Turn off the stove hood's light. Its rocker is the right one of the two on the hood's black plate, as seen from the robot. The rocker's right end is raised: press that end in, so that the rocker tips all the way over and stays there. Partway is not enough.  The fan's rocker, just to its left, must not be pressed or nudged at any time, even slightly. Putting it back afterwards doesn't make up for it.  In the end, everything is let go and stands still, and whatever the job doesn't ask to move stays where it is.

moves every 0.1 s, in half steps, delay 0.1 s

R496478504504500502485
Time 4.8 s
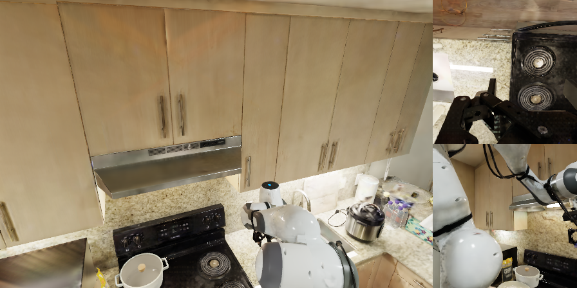C522 R557715469507599514408512462088e546617345

R490456507510502505485
R481418515518502508473
R472386520526504511483
R462360524531506513471
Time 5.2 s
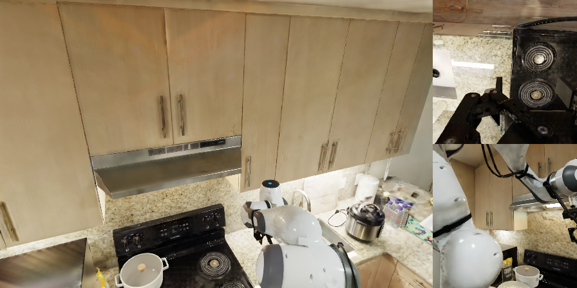C522 R556711471506598518408513462069e546617343

R455348525533506516479
R449346527532506517474
R448350529532506517484
R446354533529506517471
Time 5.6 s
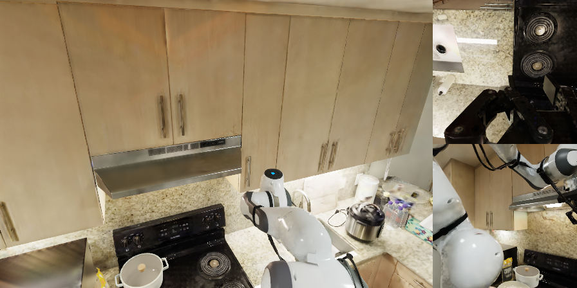C522 R551690476501594535407514466039e547619334

R446358538529506517480
R441360545530506516474
R439362552532506517483
R438364559532506517485
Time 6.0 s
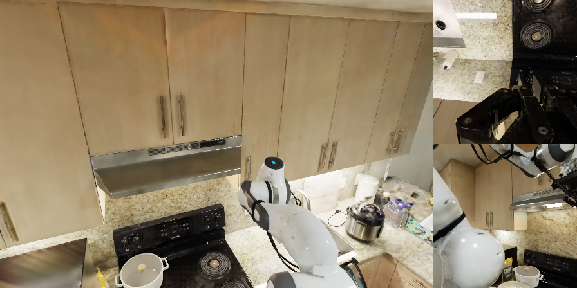C522 R543670481496587549405512470010e548621330

R438368562532506517494
R437370568532506517500
R435372575532506517500
R432376583532506517500
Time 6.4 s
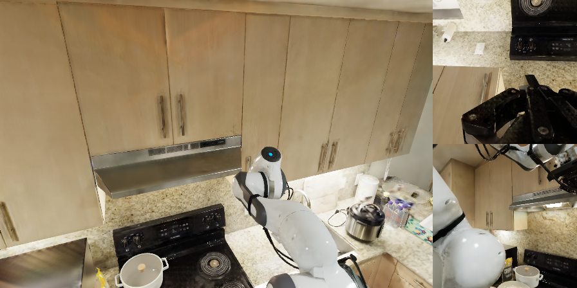C522 R534651489491577563404510474000e548621331

R430380590532506517500
R427386596530504516500
R427388601530504516500
R425394608530504516500
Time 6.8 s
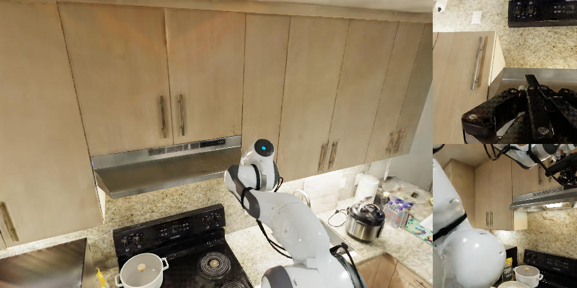C522 R525634499488565575403507478000e546619336

R424398612532506517500
R428414608528506516500
R437428603523504514500
R447438599519504509500
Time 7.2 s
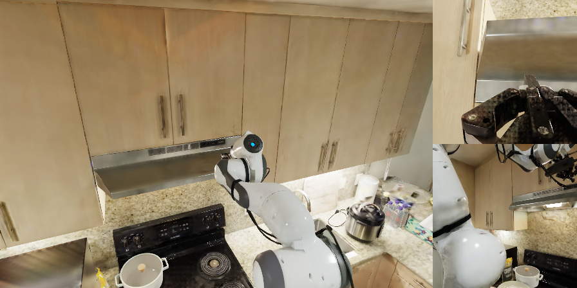C522 R513621512484552584402503480000e543616346

R459446594517506506500
R466454585513506505500
R474462575511506503500
R481466566510504502500
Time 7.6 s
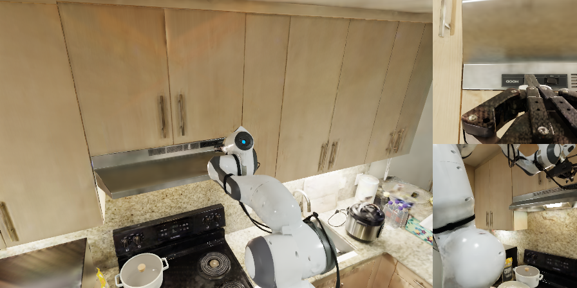C522 R505616523483546587402500481000e540615356

R487470555510504502500
R491474546507504502500
R494478541506504500500
R494480535506504500500
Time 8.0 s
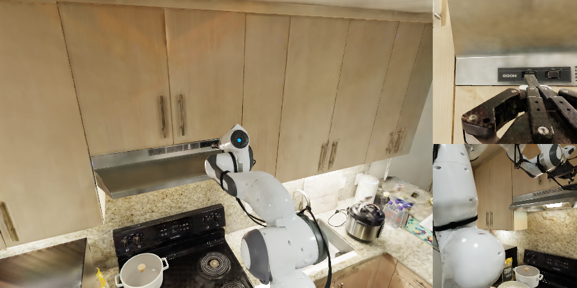C522 R502614529483543589402499481000e538615363

R496480534506504500500
R496482534
R496482534
R497482530
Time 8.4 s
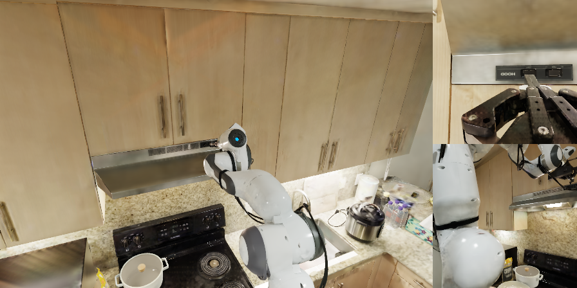C522 R501614532483543589402499482000e538616366

R500482524
R503484519
R505484514
R506484513
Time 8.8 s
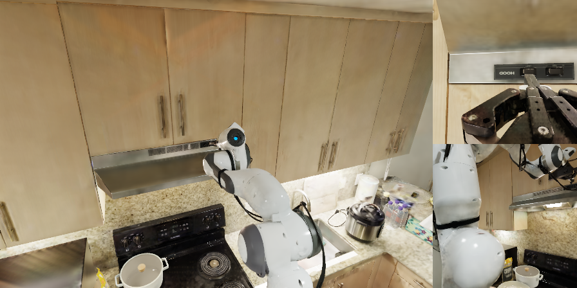C522 R500613534483542589402499482000e537616368

R505488512
R502492509
R501496504
hold
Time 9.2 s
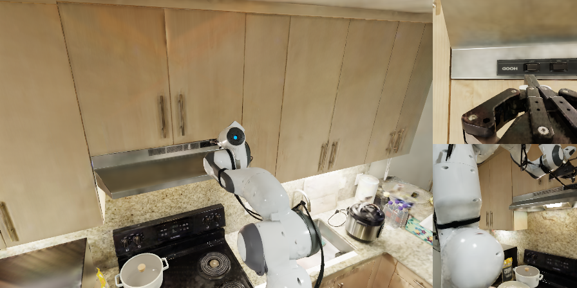C522 R501611535484541590401500483000e537616369

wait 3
R496520514
R494536529
R493538531
R491538538
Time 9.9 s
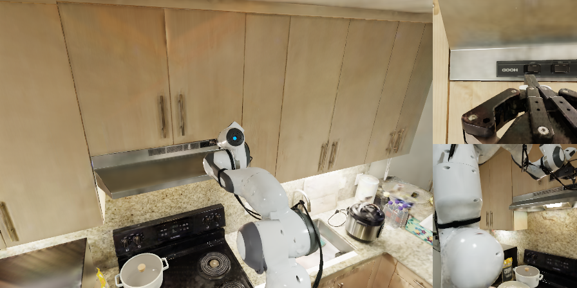C522 R500613537485541590401500483000e536616370

R491532538
R493522534
R491512532
R491506529
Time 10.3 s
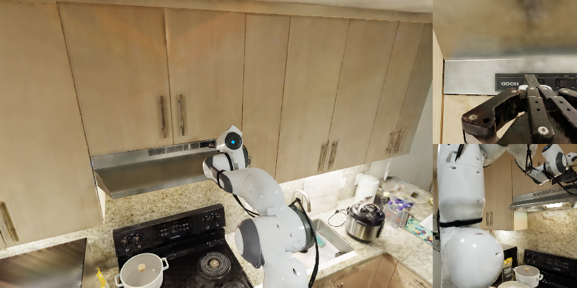C522 R499619542485541590401500483000e536617375

R492502524
R492500521
R492498518
R492498515
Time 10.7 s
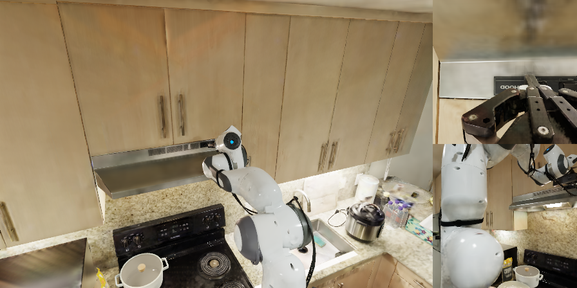C522 R498620545485541590401500483000e535618379

R494498514
R495498510
R495498510
R495498507
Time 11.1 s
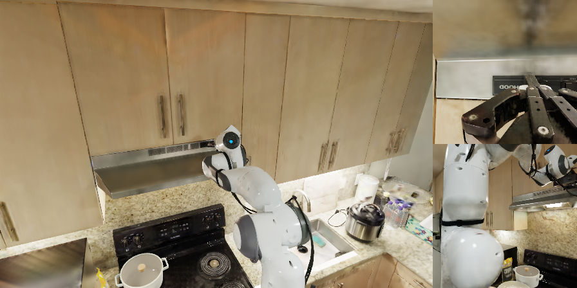C522 R497619547484541590401500483000e535619380

R495500507
R495500507
R494500508
R494500508
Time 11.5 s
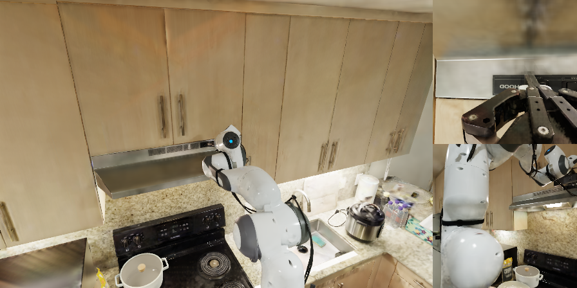C522 R497619548485540590401500483000e535619381

R494500508
R493500507
R493500507
R493500507
R493500507
R493500507
R493500507
R493500507
R493500507
R499496487
R506492468
R509484451499498499518
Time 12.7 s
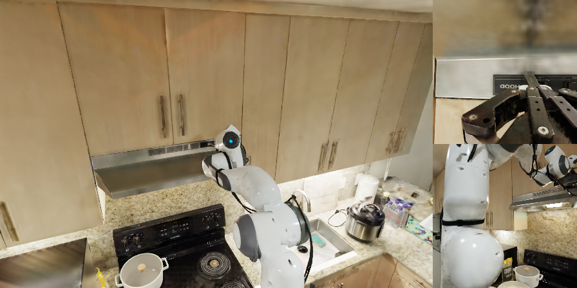C522 R498619548485540590401500483000e535619381

R513478437499498499518
R516480429497498500515
R518490430496498498506
R518490424493498498540
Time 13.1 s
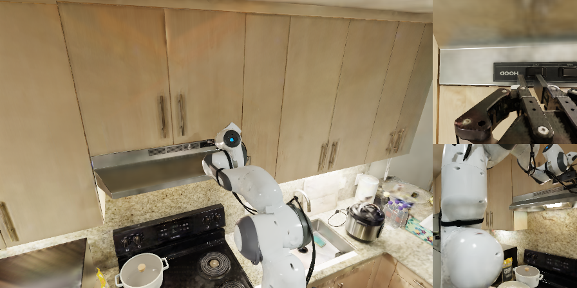C522 R498614544485538591401500483018e535618378

R521490419493498498540
R519498432492498497540
R516508443492498497540
R513518458492498497540
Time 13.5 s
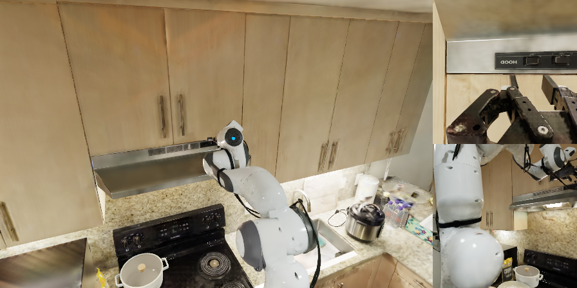C522 R499609538485537592401500484044e536617372

R511524468490498498539
R510524472492498500530
R510522475493498498521
R508516476494498497512
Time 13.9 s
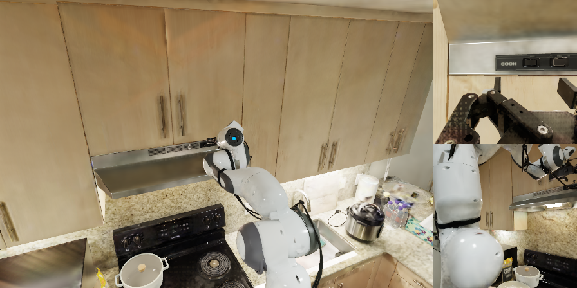C522 R500610536485539591401500484081e537616370

R507508480
R505504487
R502500493
hold
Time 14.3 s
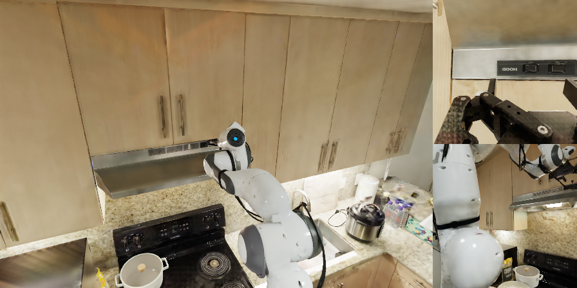C522 R501612533485541590401501483088e537616367

R497500506
R495500507
R495498507
R495498507
R495498507
R495498507
R498498507
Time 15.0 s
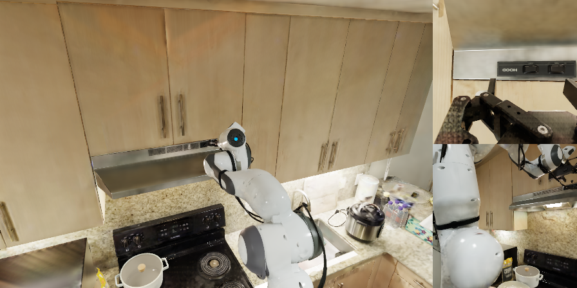C522 R501612532485541590401501483088e537616366

R498498507
R500496506
R500494506
R498494504
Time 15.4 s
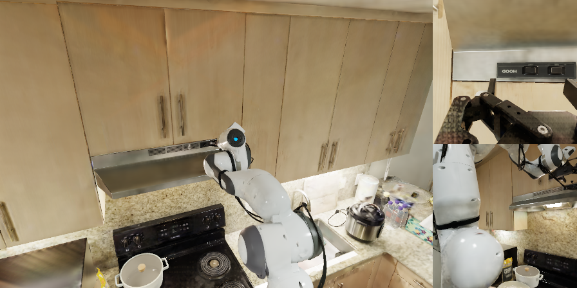C522 R501613533485541590401501483088e537616366

R498494504
R498496504
hold
hold
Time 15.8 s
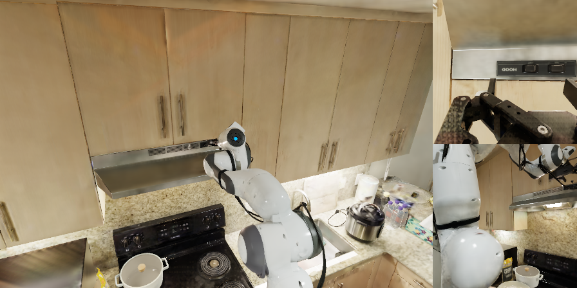C522 R501612533484541590402501483088e537616367

hold
hold
hold
hold
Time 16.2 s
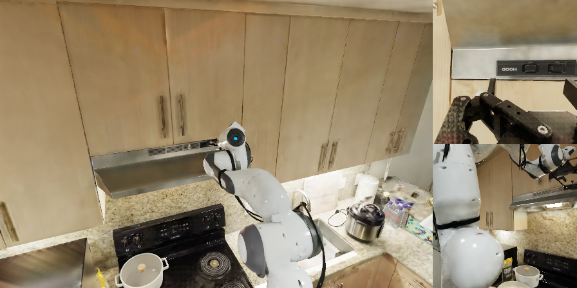C522 R501612533484541590402501483088e537616367

hold
hold
hold
hold
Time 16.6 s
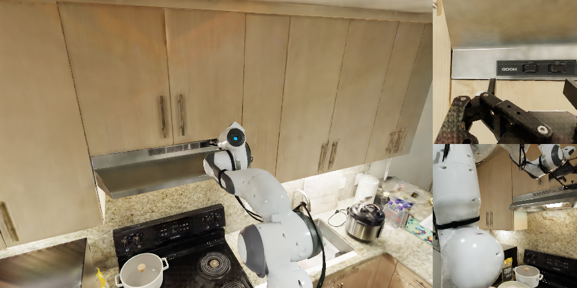C522 R501612533484541590402501483088e537616367

hold
hold
hold
hold
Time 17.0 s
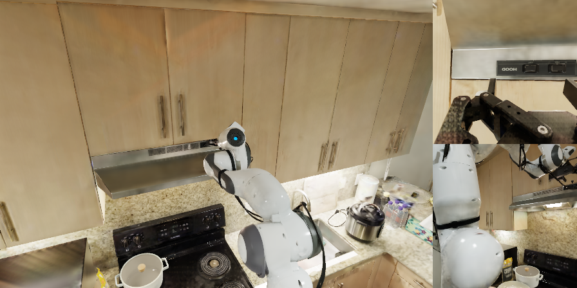C522 R501612533484541590402501483088e537616367

done
